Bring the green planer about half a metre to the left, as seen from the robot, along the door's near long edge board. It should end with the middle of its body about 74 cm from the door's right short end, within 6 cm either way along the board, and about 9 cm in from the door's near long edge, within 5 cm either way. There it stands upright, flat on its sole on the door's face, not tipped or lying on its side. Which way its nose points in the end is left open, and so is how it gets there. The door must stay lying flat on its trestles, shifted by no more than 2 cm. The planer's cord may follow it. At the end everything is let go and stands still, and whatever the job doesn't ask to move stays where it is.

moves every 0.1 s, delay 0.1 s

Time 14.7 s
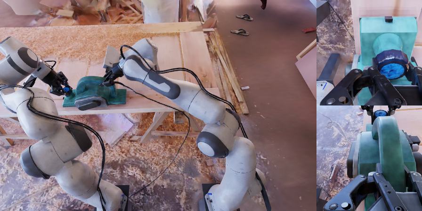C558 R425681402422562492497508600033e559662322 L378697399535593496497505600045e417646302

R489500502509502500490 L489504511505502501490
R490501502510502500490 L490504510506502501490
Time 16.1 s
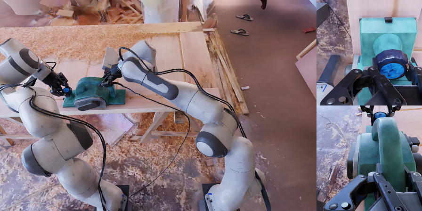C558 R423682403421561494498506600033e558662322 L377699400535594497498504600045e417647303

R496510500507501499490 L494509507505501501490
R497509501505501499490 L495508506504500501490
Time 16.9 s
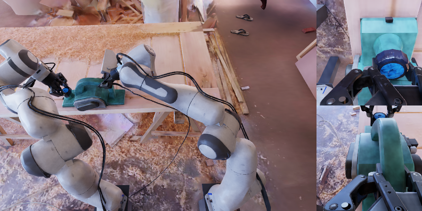C558 R422682402421561499499500600033e559660320 L376699400535594498500502600045e417646302

R499508503 L497507506
R499508503 L497507506
R499508503 L497507506
R499508503 L497507506
R499508503499500499540 L497507506502499501540
R499508503499500499540 L497507506502499501540
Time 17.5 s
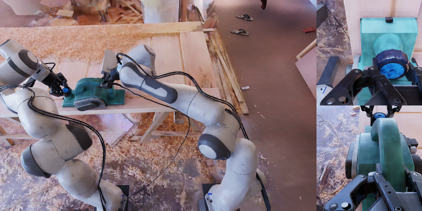C558 R422682402421561499499500600033e559660320 L376699400535594498500502600045e417646302

R499508503499500499540 L497507506502499501540
R499511499497499498540 L503507503501500499534
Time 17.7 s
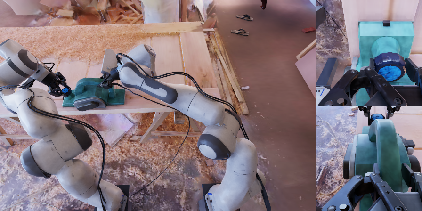C558 R422682404420560502500497600051e559660320 L373699401533594501497500600062e416646302

R499512496496498498536 L509507501500502499526
R499510496496498498527 L510506501499502499517
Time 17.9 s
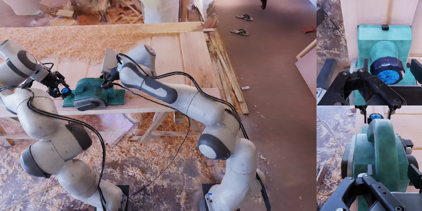C558 R422683404420561502500497600070e559661320 L373700402533594501497500600079e416646302

R499507495497498499517 L509503501500502499508
R499502495497499499508 L507500501
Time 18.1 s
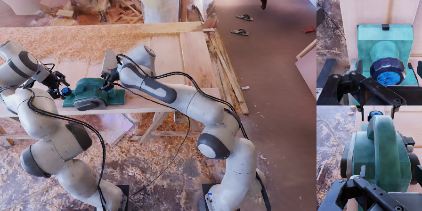C558 R422685404421561501500499600088e559661320 L375701402534594500498500600088e417646302

R500499496 L504499500
R500497497 L502498499
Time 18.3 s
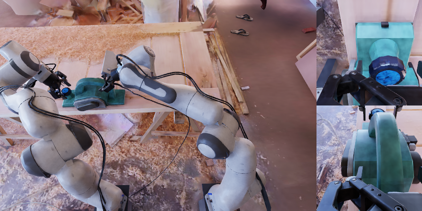C558 R422685403421562499499499600087e559661321 L375702402534594500499500600087e417646302

R499497499 L500498499
R499498500
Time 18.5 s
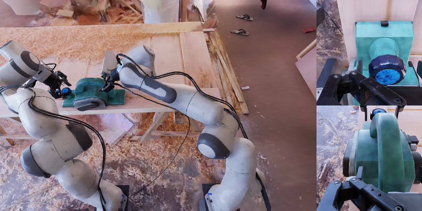C558 R422685403421562499498500600087e559661321 L375701402534594500499500600087e417646302

hold
hold
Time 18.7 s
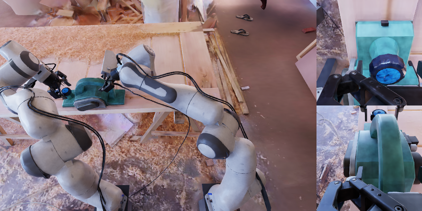C558 R422684403421562499499500600087e559661321 L375701402534594501499500600087e417646302

hold
R511488500 L494486500
